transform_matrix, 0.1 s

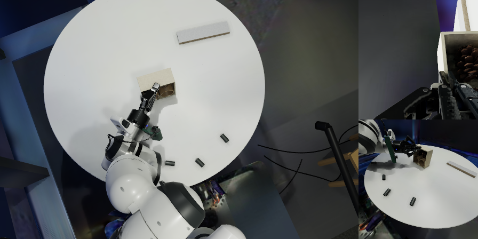R 611 -61 131, 66 -75 1, 2 1 -100, 6. Camera 203 19 1212, 23 -10 -97, -38 -92 0
matrix: -0.754 0.016 0.657 0.611 -0.657 0.007 -0.754 -0.061 -0.017 -1.000 0.005 0.131; gripper: 0.006

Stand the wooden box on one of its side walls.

matrix: -0.737 0.022 0.676 0.619 -0.676 -0.004 -0.737 -0.056 -0.014 -1.000 0.018 0.129; gripper: 0.000
